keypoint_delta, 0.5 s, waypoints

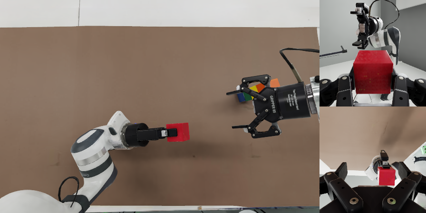R 194 459 44, -71 70 -8, 12 1 -99, 87. L 53 482 -15, 86 -50 8, -50 -86 -4, 49. Camera 752, 1 99 12, 100 -1 0

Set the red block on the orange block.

R398537442467456505461452495 L499500500521535500481466497
